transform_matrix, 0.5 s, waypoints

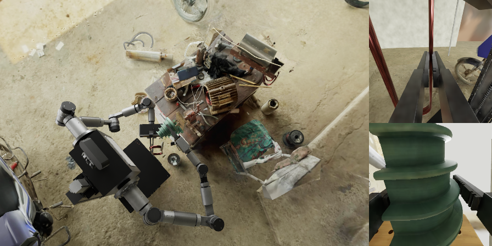R 378 -67 474, 7 99 8, -1 -8 100, 60. L 214 -73 291, -65 -76 -4, -76 65 5, 4. Camera 260 -331 1746, 16 17 -97, 73 -68 0
right matrix: -0.998 -0.013 0.065 0.378 0.066 -0.079 0.995 -0.067 -0.008 0.997 0.079 0.474; gripper: 0.060
left matrix: 0.016 -0.756 -0.655 0.214 -0.065 0.652 -0.755 -0.073 0.998 0.055 -0.038 0.291; gripper: 0.004

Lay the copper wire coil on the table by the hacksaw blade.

right matrix: -0.994 -0.016 0.109 0.382 0.110 -0.078 0.991 -0.068 -0.007 0.997 0.080 0.476; gripper: 0.019
left matrix: 0.017 -0.756 -0.654 0.214 -0.065 0.652 -0.756 -0.073 0.998 0.055 -0.038 0.292; gripper: 0.000
